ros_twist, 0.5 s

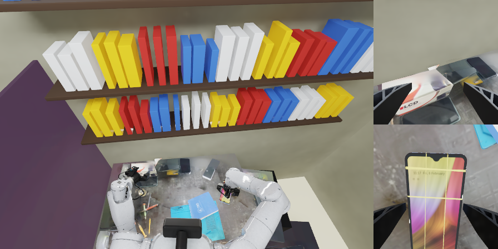R 420 -290 14, 0 0 -100, 30 95 0, 87. L 469 301 196, 79 -24 -57, -26 -96 3, 90. Camera -51 -19 1253, 67 3 -74, 5 -100 0

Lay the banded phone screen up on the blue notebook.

right_twist: {linear: {x: 0.001, y: 0.000, z: 0.000}, angular: {x: 0.00, y: 0.00, z: -0.01}}
right_gripper: {position: 0.062}
left_twist: {linear: {x: 0.000, y: 0.000, z: 0.000}, angular: {x: 0.00, y: 0.00, z: 0.00}}
left_gripper: {position: 0.090}
